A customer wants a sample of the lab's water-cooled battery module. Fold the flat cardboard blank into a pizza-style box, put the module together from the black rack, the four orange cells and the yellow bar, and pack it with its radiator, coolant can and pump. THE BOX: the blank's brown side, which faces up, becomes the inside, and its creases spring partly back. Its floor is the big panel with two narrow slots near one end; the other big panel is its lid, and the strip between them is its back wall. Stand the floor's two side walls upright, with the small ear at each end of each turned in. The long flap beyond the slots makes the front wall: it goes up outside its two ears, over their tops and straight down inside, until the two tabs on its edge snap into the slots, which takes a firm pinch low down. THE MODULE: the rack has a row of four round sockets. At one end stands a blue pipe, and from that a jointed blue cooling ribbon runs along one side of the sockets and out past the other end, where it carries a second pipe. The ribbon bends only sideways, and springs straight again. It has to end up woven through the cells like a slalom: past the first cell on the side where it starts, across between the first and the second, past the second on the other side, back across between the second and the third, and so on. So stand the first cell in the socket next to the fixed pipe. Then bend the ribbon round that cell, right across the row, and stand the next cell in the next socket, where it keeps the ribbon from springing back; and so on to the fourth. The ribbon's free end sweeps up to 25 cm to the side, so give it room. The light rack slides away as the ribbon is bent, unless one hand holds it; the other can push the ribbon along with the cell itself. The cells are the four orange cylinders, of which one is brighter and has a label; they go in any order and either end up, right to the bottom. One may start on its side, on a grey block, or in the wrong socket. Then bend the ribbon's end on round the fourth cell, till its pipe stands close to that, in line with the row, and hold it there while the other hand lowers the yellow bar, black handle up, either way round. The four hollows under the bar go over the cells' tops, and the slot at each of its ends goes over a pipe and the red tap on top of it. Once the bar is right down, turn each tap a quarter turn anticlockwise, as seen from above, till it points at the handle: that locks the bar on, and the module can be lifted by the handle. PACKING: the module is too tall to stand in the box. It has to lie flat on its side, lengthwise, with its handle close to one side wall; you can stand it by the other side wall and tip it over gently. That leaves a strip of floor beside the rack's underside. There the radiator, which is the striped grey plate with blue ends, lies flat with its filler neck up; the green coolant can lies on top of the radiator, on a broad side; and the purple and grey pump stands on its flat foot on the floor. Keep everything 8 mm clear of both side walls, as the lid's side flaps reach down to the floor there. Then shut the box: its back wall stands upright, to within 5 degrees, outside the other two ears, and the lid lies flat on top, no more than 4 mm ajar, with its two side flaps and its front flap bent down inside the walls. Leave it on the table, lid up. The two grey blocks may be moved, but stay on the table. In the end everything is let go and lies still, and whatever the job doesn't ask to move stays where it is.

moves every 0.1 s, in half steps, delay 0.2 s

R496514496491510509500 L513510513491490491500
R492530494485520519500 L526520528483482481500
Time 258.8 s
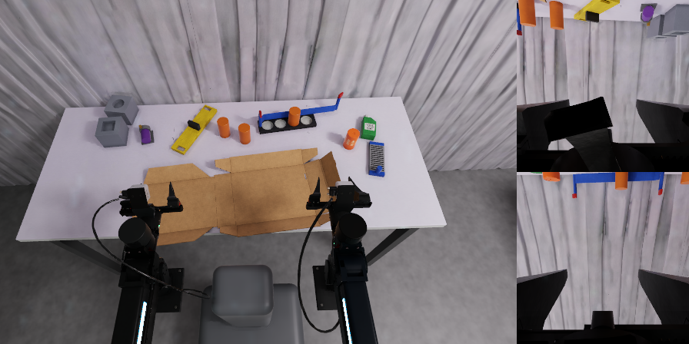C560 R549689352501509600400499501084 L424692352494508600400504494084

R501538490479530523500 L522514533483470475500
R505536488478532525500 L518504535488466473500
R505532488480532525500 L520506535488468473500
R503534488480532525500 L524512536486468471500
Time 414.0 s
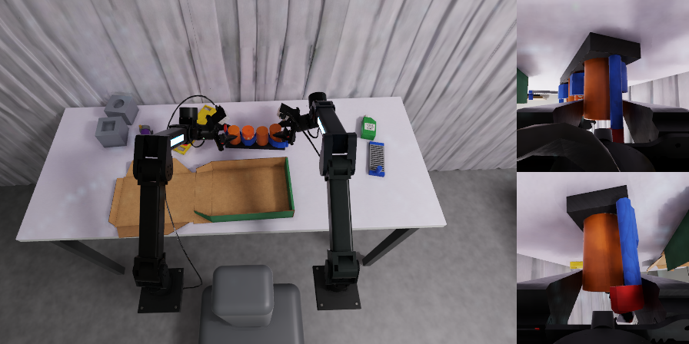C560 R512731428420558516475492404046 L474734429583543536462497592046

R485500511510494503490 L484524497496494508490
R489502509510496503490 L486524497496494508490
R492506502510496503490 L486526497494494508490
R494510496510496503490 L486526497494494508490
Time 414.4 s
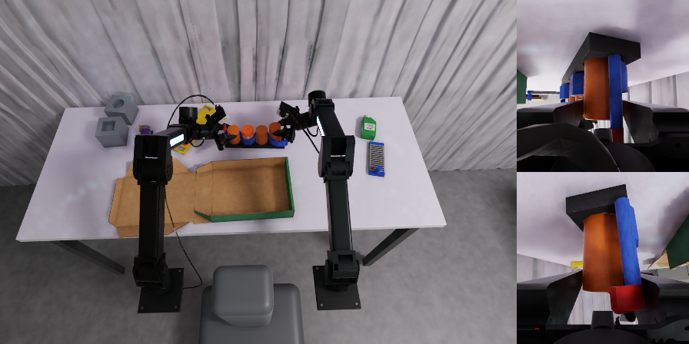C560 R512731429420558515475491404046 L474734429583543536461497592046

R496514492510496501490 L486526497494494508490
R499518488508498500490 L486526497494494508490
R501510486 L486526497494494508490
R501514486 L486524497494494508490
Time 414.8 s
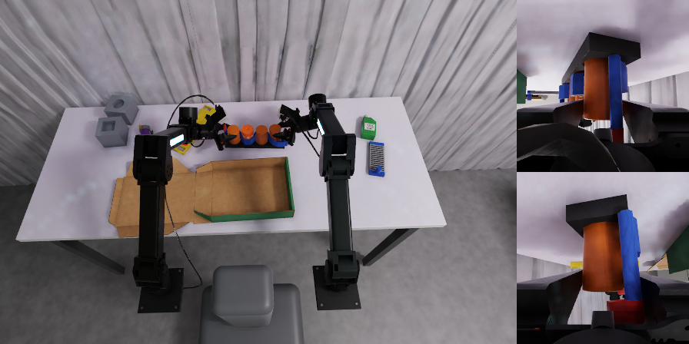C560 R512733429419556518475495403046 L474734429583543536461497592046

R501518488498498502490 L486524497496496508490
R501524488 L486524497494494508490
R501520488496498502490 L486524497494494508490
R501518490 L486524497494494508490
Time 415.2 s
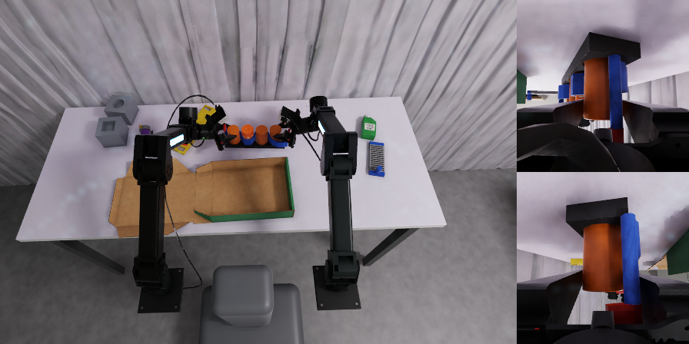C560 R512734428418554520476498403046 L474734429583543536461497592046

R500510494500500500490 L486524497496496508490
R498500496502500500490 L486524497496496508490
R498502496 L486524497494496508490
R498504496 L488524497494496508490
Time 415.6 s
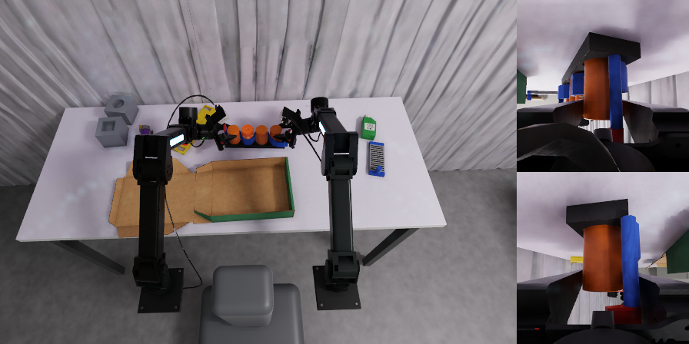C560 R513734428417552520476499403046 L474734429583543536461497592046

R498504496 L488524497496494508490
R498504496 L486524497496494508490
R498504496 L486524497494494508490
R498504496 L488524497494494508490
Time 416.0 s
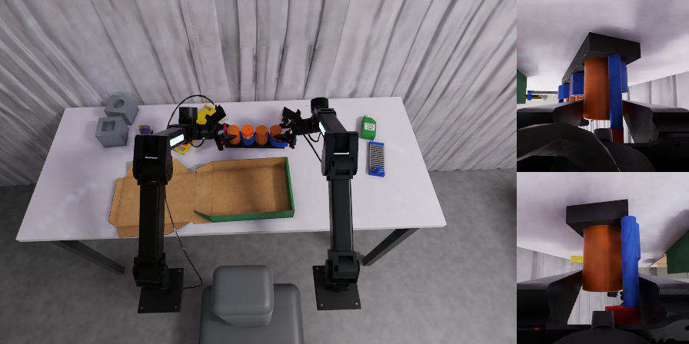C560 R513734428417552520476499403046 L474734429583543536461497592046

R498504496 L488524497494494508490
R498502498 L486524497494494508490
R498502496 L486524497493494510490
R498504498 L488524497493496510490
R498502498 L486524497494494508490
L486524497494494508490
R498502498 L486524497494494508490
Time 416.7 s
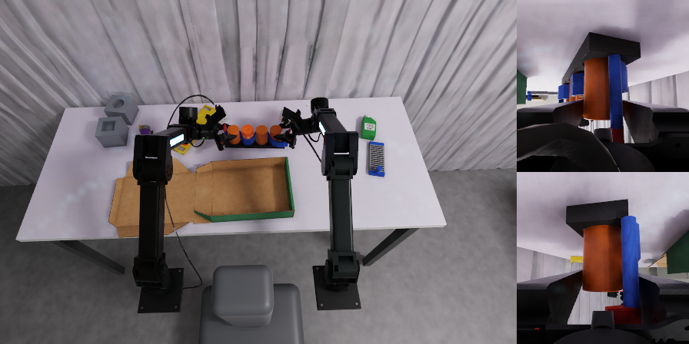C560 R513734428417552520476499403046 L474734429583543536461497592046

R498502498 L486524497494494508490
R498502498 L486524497494494508490
R498502498 L486524497494494508490
R498502498 L486524497494494508490
R498502498 L486524499494494508490
R498504498 L486524497494494508490
R498502498 L486524497494494508490
R498502498 L486524497494494508490
L486524497494494508490
L486524497494494508490
L486524497494494508490
L486524499494494508490
R500500500500500500517 L486524497494494508490
R502500502502500500517 L486524497494494508490
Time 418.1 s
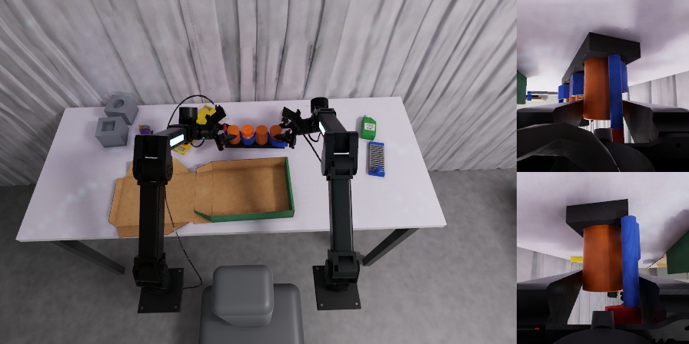C560 R513734428417552520476499403046 L474734429583543536461497592046

R502498502502500500514 L486524497494494508490
R502490504 L486524497494494508490
R514482503 L486524497494494508490
R524472499 L486524499494494508490
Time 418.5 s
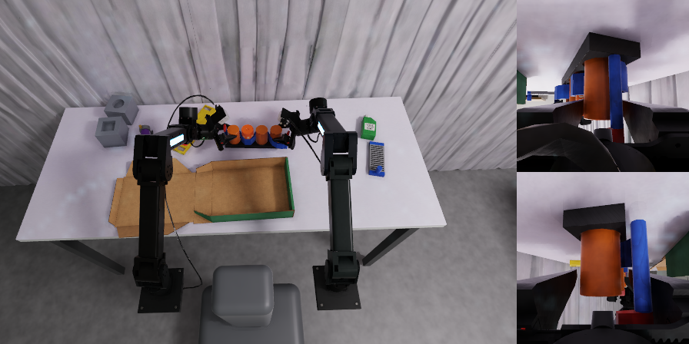C560 R512735427418554520476499403061 L474734429583543536461497592046

R544452495504502504500 L486524499494494508490
R559432494506502504500 L486524497494494508490
R547428493506514506500 L486524497494494508490
R525434489506526508500 L486524497494494508490
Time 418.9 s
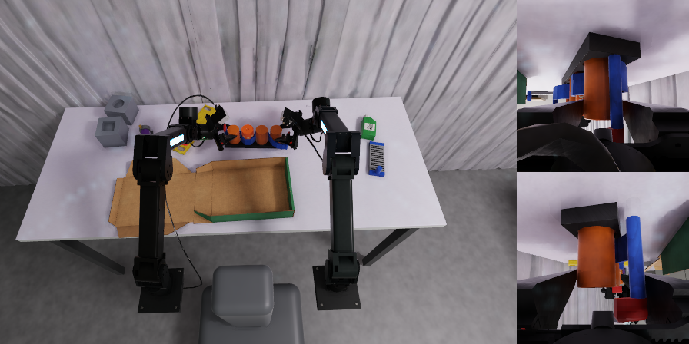C560 R516732425419555519476498403061 L474734429583543536461497592046

R502438496508534506500 L486524499494494508490
R494438502508538506500 L486524497494494508490
R492442502508542506500 L488524497494496508490
R494448502508544506500 L486524497494494508490
